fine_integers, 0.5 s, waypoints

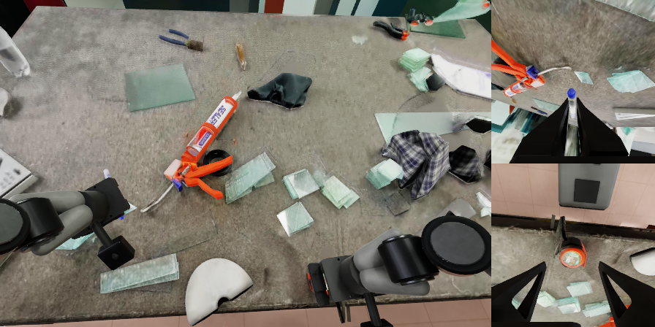R 313 -95 76, -1 1 -100, -10 100 1, 87. L 475 347 116, 44 1 -90, -45 87 -21, 12. Camera 259 115 606, 54 -7 -84, -5 -100 5
31327,-9463,7578,1544,-31257,-181,8660,47477,34672,11602,-6922,26028,-1437,1173

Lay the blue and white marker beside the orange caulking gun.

31576,-9736,7727,1459,-31386,-47,8818,52414,44171,5950,-7172,26311,1220,0
